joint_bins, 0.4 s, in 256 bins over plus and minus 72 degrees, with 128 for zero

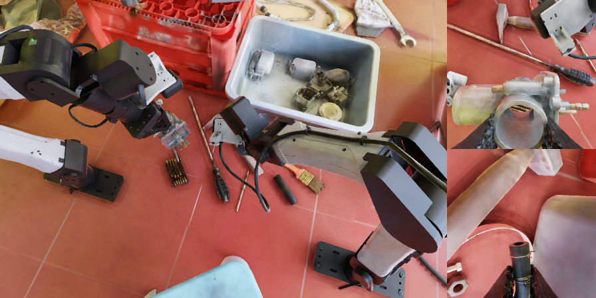R joints 62 105 59 -15 24 -49, 255 -15 53, 58 20 -79, 77 18 61, 14. L joints -63 59 61 -65 -8 -30, 130 151 212, 33 -34 -88, -54 -83 11, 33. Camera -113 -59 728, 39 12 -91, 31 -95 1

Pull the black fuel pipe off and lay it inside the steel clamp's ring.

128 128 128 128 128 128 0 127 133 132 126 122 116 0
